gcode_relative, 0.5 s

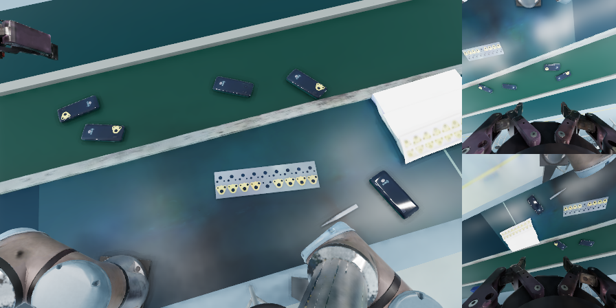R 376 -374 411, 47 -1 -89, 0 100 -1, 87. L 370 368 427, 49 0 -87, 1 100 0, 88. Camera 74 -1 748, 39 6 -92, 8 -100 -3

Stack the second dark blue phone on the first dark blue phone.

T1 G91 G1 X-13.4 Y-8.4 Z-47.9 A4.2 B2.0 C-17.6 S87.1
T2 G91 G1 X21.1 Y24.3 Z-49.2 A1.5 B3.4 C-6.8 S87.6
